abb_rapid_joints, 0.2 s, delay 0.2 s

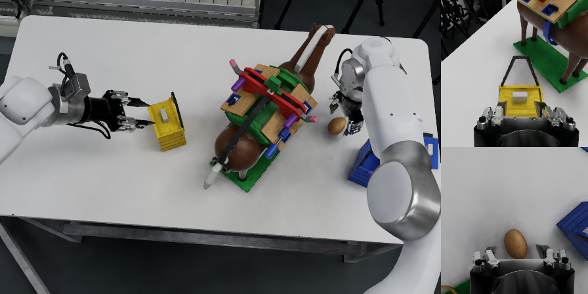R joints 42 70 -126 39 -131 -25 65, 654 -333 35, 0 0 -100, -90 -43 0, 66. L joints -53 -45 107 -79 -83 8 42, 612 146 142, 27 -66 -70, -93 -38 -1, 46. Camera 184 -41 1081, 35 1 -94, 4 -100 0
T_ROB_R: MoveAbsJ [41.6,69.8,-126.0,39.3,-131.3,-25.4,64.6], vmax, fine, tool0;
T_ROB_R: g_MoveTo 66.1;
T_ROB_L: MoveAbsJ [-53.1,-45.2,106.6,-78.5,-83.3,7.8,41.9], vmax, fine, tool0;
T_ROB_L: g_MoveTo 46.2;

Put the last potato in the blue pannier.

T_ROB_R: MoveAbsJ [39.6,69.1,-122.6,38.4,-134.0,-24.1,64.6], vmax, fine, tool0;
T_ROB_R: g_MoveTo 66.9;
T_ROB_L: g_MoveTo 47.1;
